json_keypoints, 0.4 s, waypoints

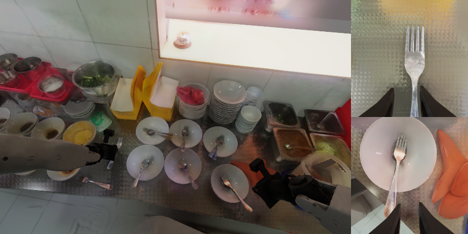R 398 -146 169, 20 28 -94, 82 -58 1, 21. L 386 507 20, 51 9 -85, 17 -99 0, 30. Base. Head 21 53. Camera 132 78 834, 56 21 -80, 36 -93 1
{"right": {"points": [373.6, -178.7, 282.1, 381.0, -133.8, 169.2, 414.8, -157.6, 169.6]}, "left": {"points": [324.3, 496.6, 122.4, 390.0, 482.6, 19.9, 381.5, 532.2, 20.0]}, "base": [0.0, 0.0, 0.000], "head": [0.361, 0.932]}

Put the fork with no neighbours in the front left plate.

{"right": {"points": [373.7, -178.4, 282.2, 380.6, -133.3, 169.2, 415.5, -157.8, 169.6]}, "left": {"points": [325.3, 495.8, 117.4, 391.1, 481.2, 14.9, 382.6, 531.2, 14.9]}, "base": [-0.2, 0.0, 0.000]}
